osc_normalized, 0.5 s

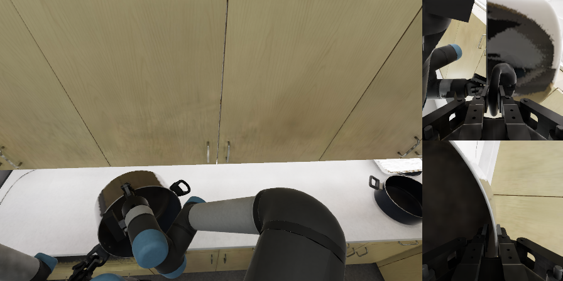R 297 283 429, 79 48 -39, 33 20 92, 9. L 109 401 261, 68 -64 36, 73 54 -41, 13. Camera -61 19 1074, 67 -3 -75, -2 -100 2

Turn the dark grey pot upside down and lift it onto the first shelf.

[-0.139, 0.087, 0.230, 0.189, -0.250, 0.180, 1.00, -0.076, 0.057, 0.152, 0.150, -0.200, 0.177, 1.00]
